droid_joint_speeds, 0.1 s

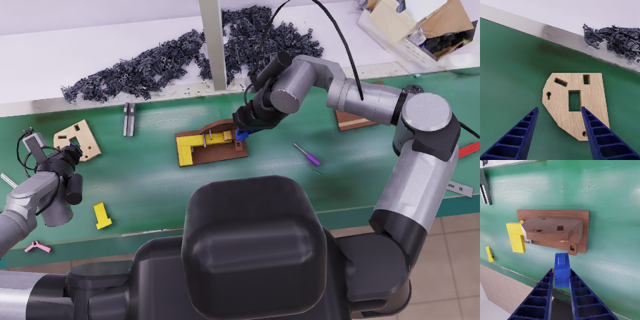R joints -78 -53 79 -94 -100 55 -42, 360 -52 146, -2 42 -91, 4 -91 -42, 23. L joints -21 82 -59 -101 2 38 -18, 389 481 64, 64 26 -72, 39 -92 2, 62. Camera 82 -11 1159, 20 -2 -98, -11 -99 0

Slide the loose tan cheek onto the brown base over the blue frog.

[0.00, 0.00, 0.00, 0.00, 0.00, 0.00, 0.00, 1.00, 0.01, -0.05, 0.00, 0.07, -0.03, -0.01, 0.02, 0.39]
